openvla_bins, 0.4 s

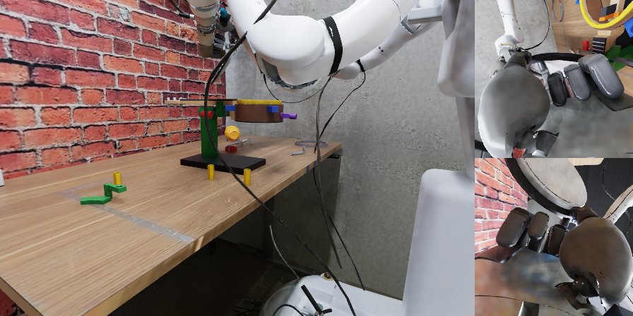R 0 -406 908, -34 82 -46, 83 49 26, 4, tips -57 -156 224, -56 -166 222, -30 -140 134, -6 -137 139, 10 -146 127. L -4 -371 857, 82 7 57, -53 49 70, 14, tips -55 158 215, -55 182 216, -28 153 120, -7 157 116, 12 161 110. Camera 242, 0 -98 -22

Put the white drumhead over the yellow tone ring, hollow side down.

128 128 129 128 128 128 0 128 128 128 128 128 128 128 128 128 128 128 128 128 128 128 128 128 128 128 128 128 94 124 121 130 125 135 130 128 128 128 128 128 128 128 128 128
